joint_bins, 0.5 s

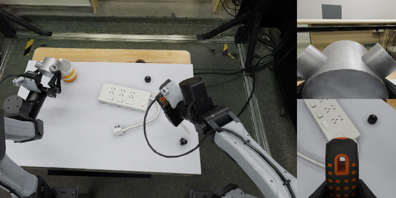R joints 29 77 59 -32 -10 -15, 305 -108 171, 46 45 -76, 73 -68 3, 30. L joints 14 107 29 83 28 -5, 435 339 165, 97 -23 8, -24 -97 4, 72. Camera 15 -43 832, 43 0 -90, 3 -100 1

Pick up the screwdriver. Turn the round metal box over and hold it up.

117 169 149 114 143 151 30 128 127 128 126 128 128 143
